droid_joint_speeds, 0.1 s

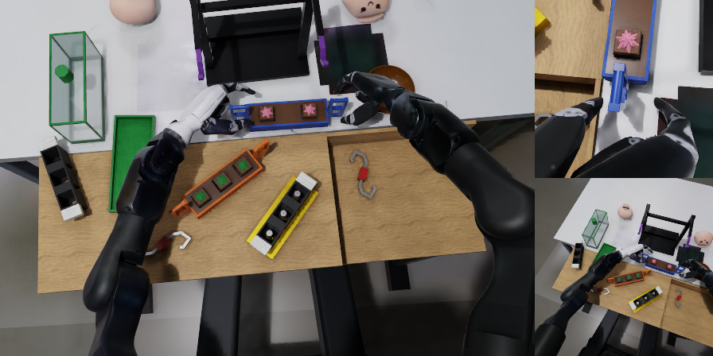R joints -76 -30 108 44 57 2 6, 590 -152 42, -12 49 -86, 99 13 -7, 54, tips -3 87 170, -5 158 186, -15 93 120, -33 96 122, -55 97 120. L joints -50 17 -28 48 1 -8 -19, 589 31 66, -11 -85 -51, 97 -20 13, 49, tips -1 104 160, -1 175 167, 8 104 106, 27 105 107, 46 109 109. Camera 223 20 1014, 23 -2 -97, -7 -100 0

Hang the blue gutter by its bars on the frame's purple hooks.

[0.00, 0.00, 0.00, 0.00, 0.00, 0.00, 0.00, 0.32, 0.000, 0.000, 0.000, 0.000, 0.000, 0.000, 0.000, 0.000, 0.000, 0.000, 0.000, 0.000, 0.000, 0.000, 0.000, -0.07, 0.22, -0.77, -0.01, -0.68, 0.14, 0.28, 0.40, 0.000, 0.000, 0.000, 0.000, 0.000, 0.000, 0.000, 0.000, 0.000, 0.000, 0.000, 0.000, 0.000, 0.000, 0.000]
